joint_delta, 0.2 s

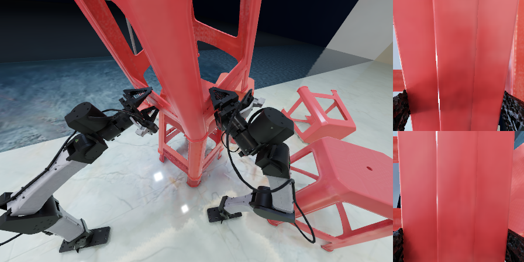R joints 52 70 128 -46 31 59, 206 -236 659, 93 34 17, 29 -34 -90, 90. L joints -55 97 122 -5 5 99, 267 -38 627, 47 -82 33, 33 -19 -93, 90. Camera -135 -100 879, 68 -17 -72, -17 -98 8

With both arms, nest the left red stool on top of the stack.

R439470493528383537459 L497494483587463511459
